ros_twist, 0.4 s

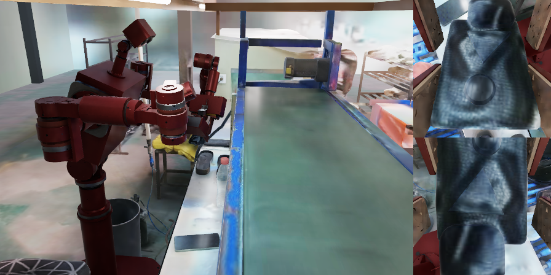R 330 44 308, 25 68 -69, 94 -34 1, 74. L 346 84 323, -15 -44 -89, -94 34 -1, 53. Camera 497 -1214 768, -10 93 -34, 99 10 0

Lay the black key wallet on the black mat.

right_twist: {linear: {x: -0.007, y: -0.094, z: 0.082}, angular: {x: 0.00, y: 0.00, z: 0.00}}
right_gripper: {position: 0.074}
left_twist: {linear: {x: 0.013, y: 0.097, z: -0.015}, angular: {x: -0.03, y: 0.00, z: 0.38}}
left_gripper: {position: 0.012}
